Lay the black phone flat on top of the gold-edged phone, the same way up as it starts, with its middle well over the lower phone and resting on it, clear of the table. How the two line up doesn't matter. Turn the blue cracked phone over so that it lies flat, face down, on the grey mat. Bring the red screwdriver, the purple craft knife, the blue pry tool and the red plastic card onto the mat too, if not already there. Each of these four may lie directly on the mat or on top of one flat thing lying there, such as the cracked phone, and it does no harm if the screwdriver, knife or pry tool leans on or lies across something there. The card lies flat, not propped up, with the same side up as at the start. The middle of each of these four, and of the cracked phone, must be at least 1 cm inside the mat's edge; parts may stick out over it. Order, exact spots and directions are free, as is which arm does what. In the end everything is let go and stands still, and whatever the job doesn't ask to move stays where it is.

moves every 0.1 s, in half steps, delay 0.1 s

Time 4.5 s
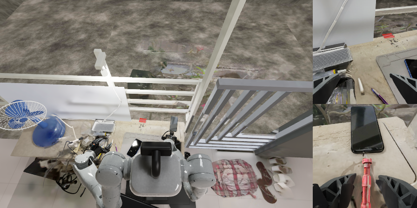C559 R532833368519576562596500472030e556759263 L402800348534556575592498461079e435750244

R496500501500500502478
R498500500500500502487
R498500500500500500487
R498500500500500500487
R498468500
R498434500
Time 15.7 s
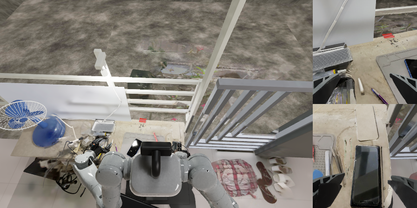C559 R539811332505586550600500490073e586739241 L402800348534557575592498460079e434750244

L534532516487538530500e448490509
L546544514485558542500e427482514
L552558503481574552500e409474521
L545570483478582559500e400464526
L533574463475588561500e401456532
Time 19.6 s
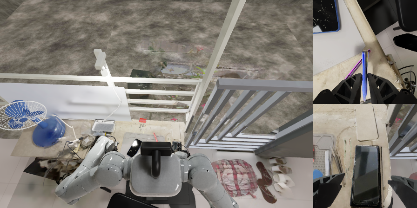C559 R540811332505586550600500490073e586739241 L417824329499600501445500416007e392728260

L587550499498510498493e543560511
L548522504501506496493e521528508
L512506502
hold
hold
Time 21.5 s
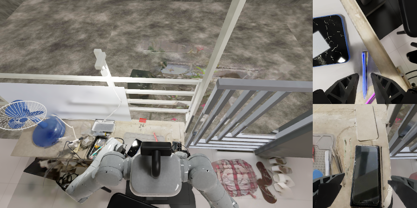C559 R540811332505586550600500490073e586739241 L428830328501600500442500419018e397735261

L500396502509472485540e458430473
L493432503506482491540
L496478501502496498524
L498500498500500500512
hold
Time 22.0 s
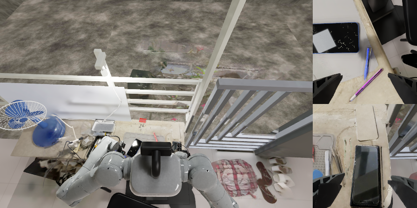C559 R540811332505586550600500490073e586739241 L428815329508600504453507412074e392727257

hold
hold
L505502507503496496500e504504499
L517510529506484487500e515520496
L535520559515466474500e534542494
L549524594523452461500e550560494
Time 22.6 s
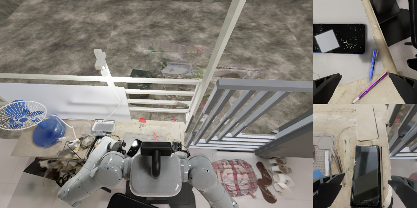C559 R540811332505586550600500490073e586739241 L431817333514599509460514409075e395730257

L556524621527440452500e567574499
L552518647530428446500e583582510
L549514663532420443500e598586521
L543510666529418440500e610582533
L540512657525416439500e620574547
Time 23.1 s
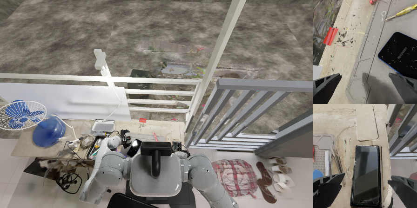C559 R540811332505586550600500490073e586739241 L445821368539577551531541414075e414748259

L538516643518418442500e622560555
L546524622510424443500e621546561
L554528599503432448500e613530564
L562532576497444457500e601518560
L568530552494458464500e585508551
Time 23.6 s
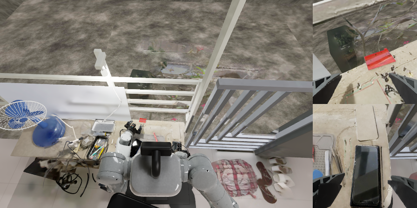C559 R540811332505586550600500490073e586739241 L456826399523553582591517463075e443761272

L561522537493470472500e564502539
L539514521493482485500e538498525
L517504509497492493500e516500511
L506500503
hold
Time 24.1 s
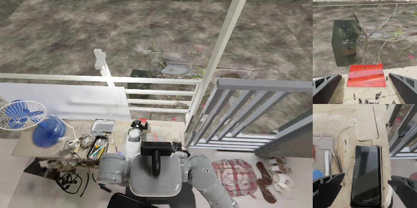C559 R540811332505586550600500490073e586739241 L465830406515553583598500482075e455761279

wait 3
L504502503
L503504505
L503506507500502500500
L501504506
L500506502
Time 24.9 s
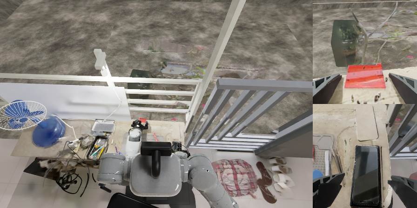C559 R540811332505586550600500490073e586739241 L466831407516553583598500482075e455761280

L500508500
L500510500
L498508502
L498508502
L496508499
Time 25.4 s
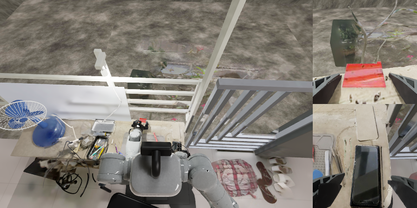C559 R540811332505586550600500490073e586739241 L467833407516553584598500481075e455761282

L496508499
L496512497
L497510495498500500460
L497510493498500502460
L499510494496500501460
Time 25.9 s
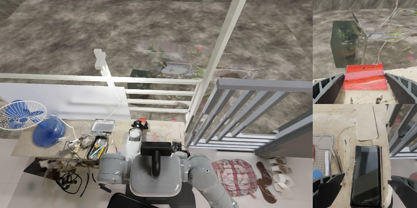C559 R540811332505586550600500490073e586739241 L466833408516552584598500481062e455761283

L499510494496500499460
L500500500500500500460
hold
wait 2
L500480498498500500490
L500458498496500501490
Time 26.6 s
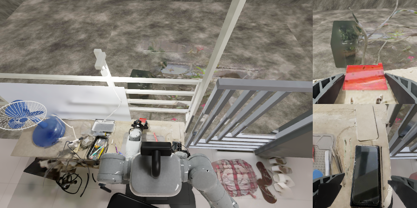C559 R540811332505586550600500490073e586739241 L466832408516552584598500481062e455761281

L477436470
L454428439
L460460450
L483486483
hold
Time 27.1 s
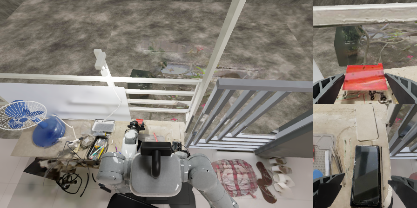C559 R540811332505586550600500490073e586739241 L460820400515553583598501482062e453761269

hold
hold
L487510482e496498487
L450530437499500496490e490492454
L405550382e482482418
L374554345e479470399
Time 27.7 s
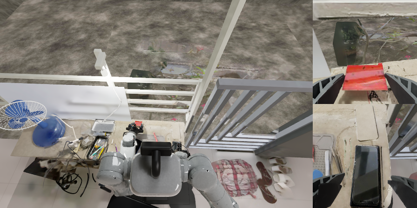C559 R540811332505586550600500490073e586739241 L455823392518552583598498480062e452760265

L384540346499498504490e480466403
L419520391e487472435
L462508451e495486471
L489498492
L500496502
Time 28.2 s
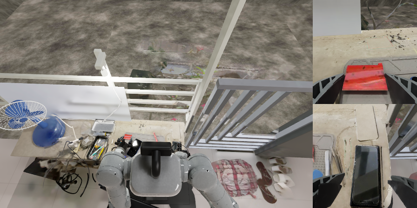C559 R540811332505586550600500490073e586739241 L436830367516553583598499481062e448754248

hold
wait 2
L500504500
L500510500
L500512500
L498508502
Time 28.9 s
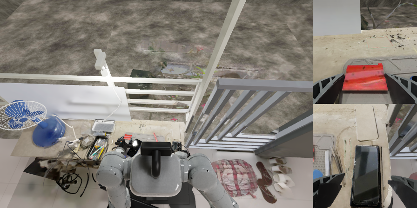C559 R540811332505586550600500490073e586739241 L436831367516553583598499481062e448754249

L500504502500500502514
L500502502500500502511
L502500502500500500509
hold
hold
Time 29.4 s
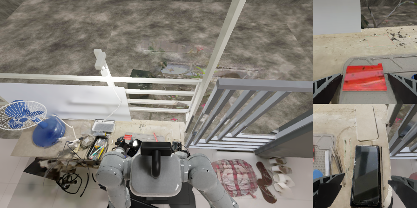C559 R540811332505586550600500490073e586739241 L436832367516553583598500481072e448754248

hold
L500470502
L500442502
L493450493498496502460
L485474483496492501460
L480488476494490499471
L477488478494490499491
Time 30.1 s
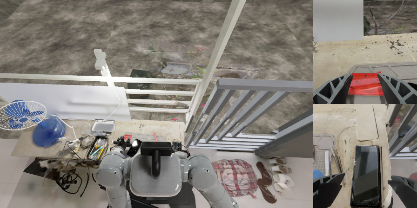C559 R540811332505586550600500490073e586739241 L433823365513555582599499485032e450752244

L479488478494490501500
L479488478494490501500
L481488479494490499500
L486492485496492499500
L468472464490482500500
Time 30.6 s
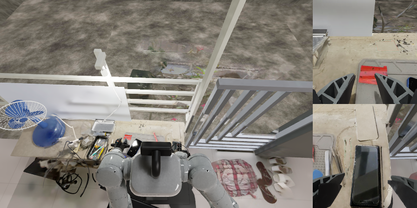C559 R540811332505586550600500490073e586739241 L429820361507559581600498493031e453749240

L443448440482470499500
L456458458490480500500
L484482487498494502500
hold
hold
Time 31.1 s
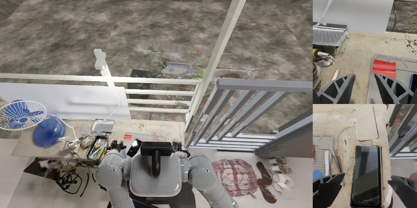C559 R540811332505586550600500490073e586739241 L422813353497565576600498506031e458746236

L475534481492484501500e518506511
L439596443474454500500e551516535
L443612429468448497500e560518543
L480560462482474497500e532510526
L497512495496494499500
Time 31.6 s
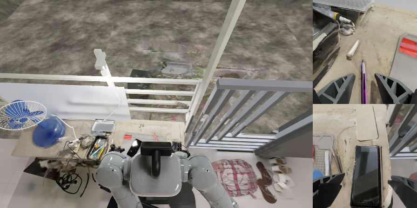C559 R540811332505586550600500490073e586739241 L413829343480576562595500531031e465747241

hold
hold
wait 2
L498506500
L500514500
L500520498
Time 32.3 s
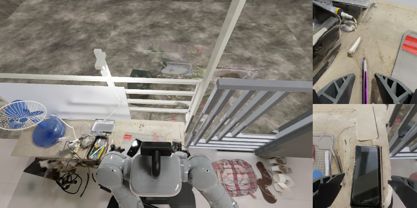C559 R540811332505586550600500490073e586739241 L413830343479577561594500533031e465748242

L500518500e475502494
L498510500500500500469e475500492
L502506498500502500469
L502504498500502500484
L502502498500500500493
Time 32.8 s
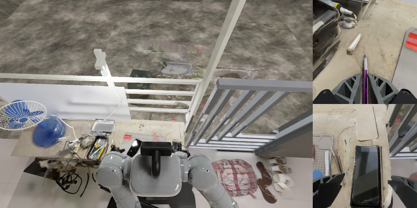C559 R540811332505586550600500490073e586739241 L413832343478576561594500533007e463748241

L503502496498500500493
L503504496498500500493
L502480498
L502458498
L541440497502518500493
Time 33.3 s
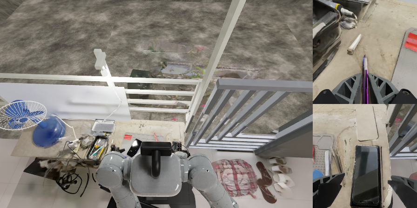C559 R540811332505586550600500490073e586739241 L413828343478577560594501533007e462746238

L582436494502536500493e468458438
L601438489500542500493e457452434
L606436488498544500493
L566462491498526498493
L523488498500508498493
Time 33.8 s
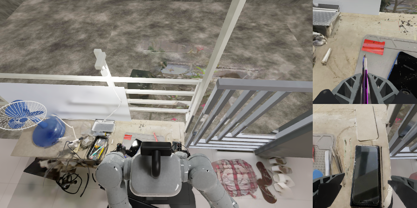C559 R540811332505586550600500490073e586739241 L432815342496577564600500506007e457739229

hold
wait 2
L522510502500508500493e498502502
L574534507502530500493e493508507
L639560506500554500493e490514512
L679574488498568498493e489520518
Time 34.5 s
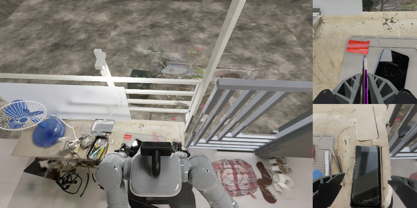C559 R540811332505586550600500490073e586739241 L443818342506576564599501489007e456739228

L675566473498568498493e489518516
L621548470498548498493e492512511
L555520485500520498493e495506505
L513504498
hold
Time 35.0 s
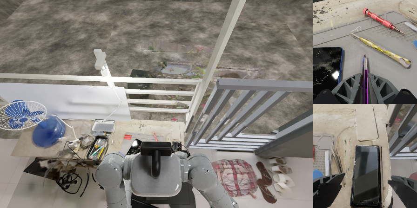C559 R540811332505586550600500490073e586739241 L472830338531576557588500452007e454742231

hold
hold
L500506500
L500510500
L500510500
L500508500
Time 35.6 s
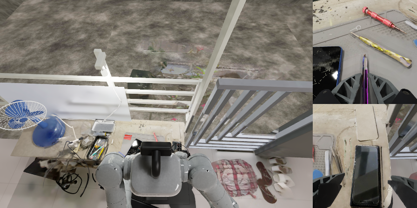C559 R540811332505586550600500490073e586739241 L472831338531576557587500452007e454742231

L498504500500500500514
L498502500500500500511
L498500502500500500508
hold
hold
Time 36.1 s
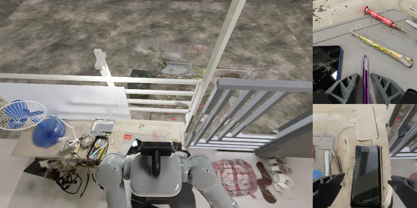C559 R540811332505586550600500490073e586739241 L472831338531576557587500451017e453741230

hold
L498480500
L500458500
L462438487515498493540
L427430475529498485540
L432468470515498494540
L472496485502498500528
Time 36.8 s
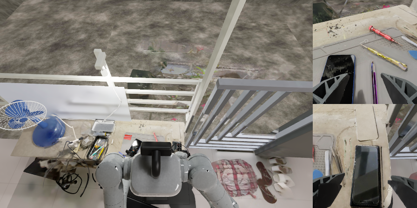C559 R540811332505586550600500490073e586739241 L463819335535567566588500453062e451736225

L500498498502500500516
L500500498502500500505
hold
hold
hold
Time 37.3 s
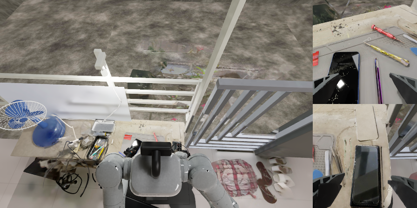C559 R540811332505586550600500490073e586739241 L463819335535566566588501452078e447735225

L504500501502502498500e492500501
L515504505509506493500e461502503
L526508504516510491500e423504509
L523518496518512487500e395502519
L503526484518508487500e377496530
L468536472514502490500e371488541
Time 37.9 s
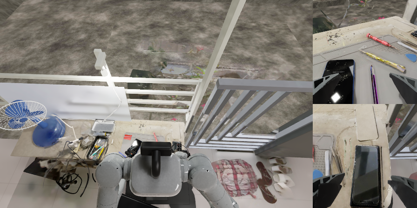C559 R540811332505586550600500490073e586739241 L465820336544551574586500449078e431734228

L439542465507498493500e378480548
L414540467502494498500e396476551
L411532475502492502500e420476543
L438522483499494504500e452484530
L477512490e482494513
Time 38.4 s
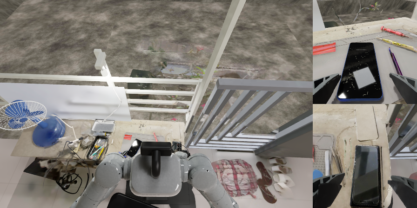C559 R540811332505586550600500490073e586739241 L448827331541547579589500454078e408730237

hold
hold
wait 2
L502502502489500506500
L502506500476498512500
L504502503485498507500
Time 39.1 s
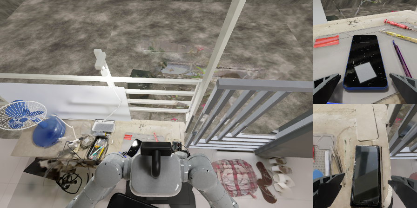C559 R540811332505586550600500490073e586739241 L446830330537556574589500455078e405729238

L504502503
L500510500
L500510498
L502510498
L502510498
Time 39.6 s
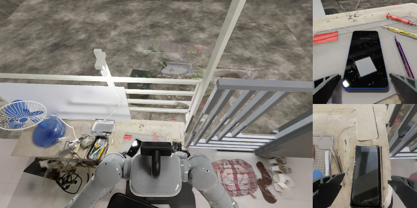C559 R540811332505586550600500490073e586739241 L446831330536558573590500455078e405728239

L502506500500500498460
L502502500500500500460
L500502500500500500460
L500502500500500500460
L500502500500500500460
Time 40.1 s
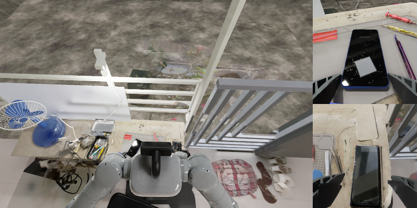C559 R540811332505586550600500490073e586739241 L446832330537557573589500455071e405729239

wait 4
L500482500
L500464500
L509440518515500493490
L517428533529500485490
L520424538534500481490
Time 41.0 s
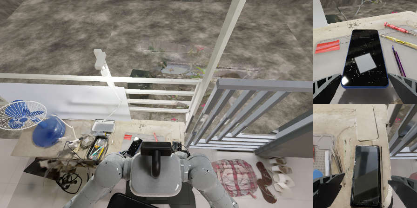C559 R540811332505586550600500490073e586739241 L448823332538551577589500455071e404726238

L518426538536500482490
L518426540536500482490
L517426542536500482490
L510456526540510527490
L503488509546518575490
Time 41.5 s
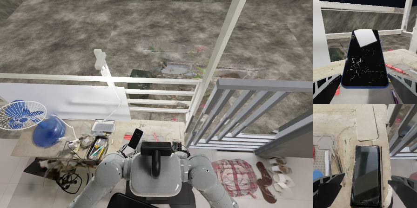C559 R540811332505586550600500490073e586739241 L453805341545519587588506453071e407729237

L493498505549516592490
L491498505552516598490
L491498505552516598490e544512477
L491496503537510567490
L493496503539512570490
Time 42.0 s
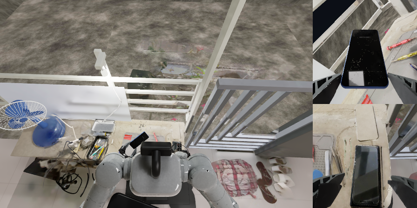C559 R540811332505586550600500490073e586739241 L453804342546518587550576458071e416733233

L496498501544516585490
L495496503548516589490
L495496503548516589490
L498496502548518589490
L500496502548518589490
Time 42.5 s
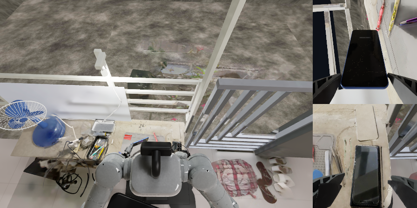C559 R540811332505586550600500490073e586739241 L452805342545518587471596495071e417733232

L500496502548518589490
L500498502548518589490
L497496504548518589490
L497496504548518589490e489498506
L497494504550518588490e500500502
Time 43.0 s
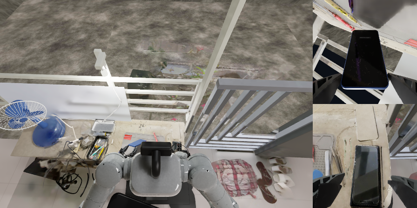C559 R540811332505586550600500490073e586739241 L452805341545519587414534538071e416733233

L501500504530510550490
L495508505509498510490
L493512495
L492516486
L492514486e491500507
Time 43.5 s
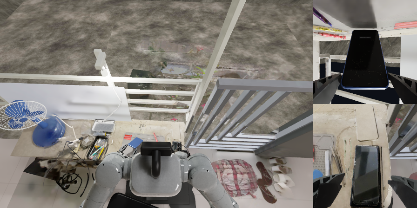C559 R540811332505586550600500490073e586739241 L451807340545518587411500546071e416733234

L492516486493500505490e484488501
L491522482484502509490
L490526478480500509490
L491522480483500507490
L493524481482500509490
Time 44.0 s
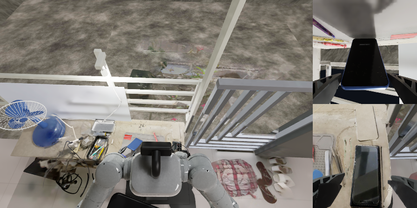C559 R540811332505586550600500490073e586739241 L449811337544527586411500546071e413731233

L494526479482500509490
L492528478480500509490e468476507
L493524483482500509490e465478512
L495524483484502509490
L495528483482500509490
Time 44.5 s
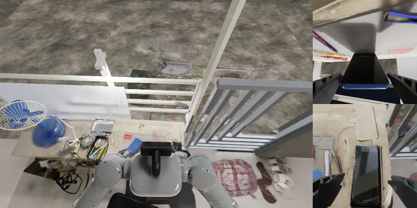C559 R540811332505586550600500490073e586739241 L448817334541543580411500546071e408726234

L493530483480500509490
L496522487485500507490e473486516
L496522487485500507490e468488521
L496530485480502509490
L496532487480500511490
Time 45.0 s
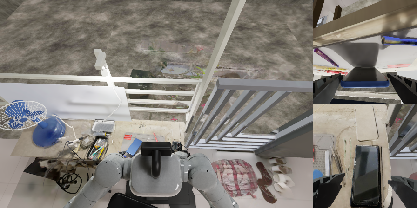C559 R540811332505586550600500490073e586739241 L446824330537559571411500546071e403724237

L499522492486500508490
L501520494487500506490e482500521
L499526496482500509490e479502527
L499530496480502511490
L500520498487500506490
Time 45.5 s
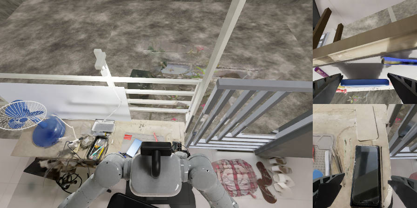C559 R540811332505586550600500490073e586739241 L445830329532571562411500546071e400724240

L502508500496500501514
L502502500498500500508
L502500500500500500507
hold
hold
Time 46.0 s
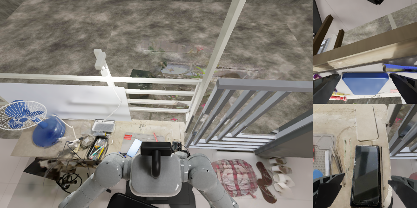C559 R540811332505586550600500490073e586739241 L445832328531575559411500546077e399724242

hold
L497478495
L494458487
L483432469e460422497
L477416456e452394498
L478420450
